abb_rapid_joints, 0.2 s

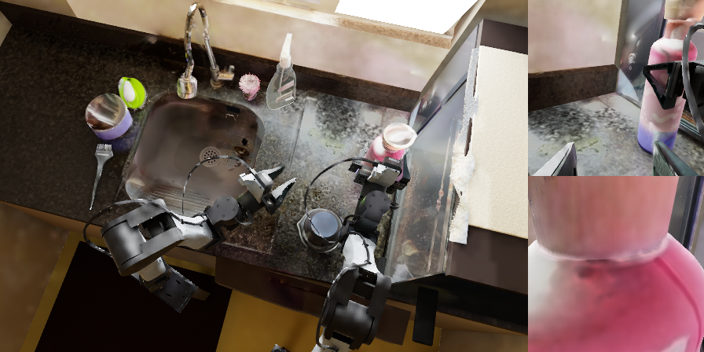R joints 13 124 67 57 -1 0, 577 -95 162, 97 24 -1, 24 -97 0, 98. L joints -24 94 21 77 -6 -8, 380 80 175, 95 -31 5, -31 -94 14, 42. Camera 79 -62 1118, 27 19 -94, 56 -83 0
T_ROB_R: MoveAbsJ [12.9,123.9,66.8,56.7,-1.1,-0.2], vmax, fine, tool0;
T_ROB_R: g_MoveTo 98.1;
T_ROB_L: MoveAbsJ [-24.1,94.4,20.9,76.5,-6.2,-7.6], vmax, fine, tool0;
T_ROB_L: g_MoveTo 42.0;

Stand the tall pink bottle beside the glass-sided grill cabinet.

T_ROB_R: MoveAbsJ [12.9,124.4,67.0,56.6,-0.8,-0.3], vmax, fine, tool0;
T_ROB_R: g_MoveTo 98.2;
T_ROB_L: g_MoveTo 41.6;
